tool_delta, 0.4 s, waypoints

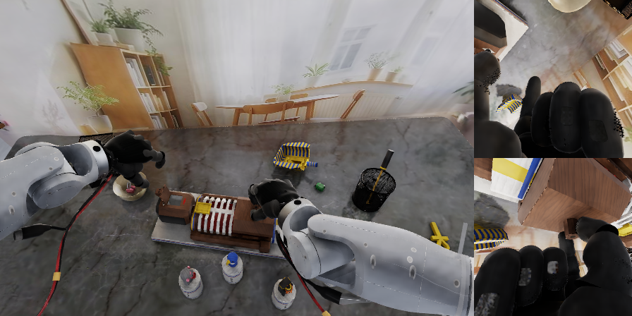R 29 608 373, -63 77 10, -15 0 -99, 12, tips -7 -139 213, 3 -150 192, -6 -114 116, 1 -118 100, 4 -112 83. L -231 555 438, 24 97 -8, 33 0 94, 43, tips -24 140 199, -14 189 192, -14 134 98, -5 130 90, 3 129 80. Camera 711, -1 75 66, 100 2 0

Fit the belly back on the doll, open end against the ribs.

R507503513500500499488t500499500m500500500l500500500 L500501500500500500499t500500500i500500500m500500500
